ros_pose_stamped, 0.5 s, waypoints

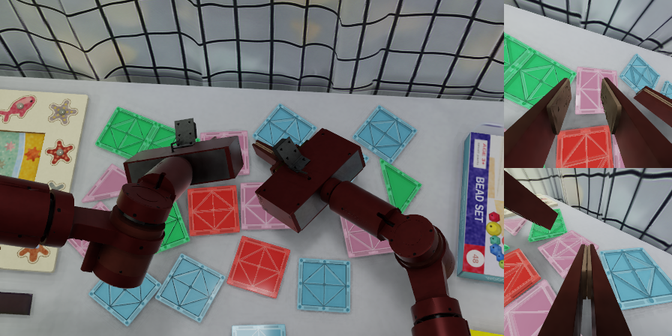R 574 -25 39, 59 68 -43, 75 -66 0, 0. L 566 64 53, 62 -11 -78, 11 -97 23, 30. Camera 149 -34 917, 41 2 -91, 6 -100 0
right_pose: {position: {x: 0.5737, y: -0.0250, z: 0.0387}, orientation: {x: -0.769, y: -0.349, z: -0.487, w: 0.222}}
right_gripper: {position: 0.0000}
left_pose: {position: {x: 0.5657, y: 0.0644, z: 0.0534}, orientation: {x: 0.938, y: 0.091, z: 0.322, w: 0.089}}
left_gripper: {position: 0.0297}

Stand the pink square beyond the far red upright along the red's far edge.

right_pose: {position: {x: 0.5698, y: -0.0210, z: 0.0359}, orientation: {x: -0.769, y: -0.338, z: -0.497, w: 0.217}}
left_pose: {position: {x: 0.5658, y: 0.0623, z: 0.0471}, orientation: {x: 0.938, y: 0.088, z: 0.322, w: 0.089}}
left_gripper: {position: 0.0290}
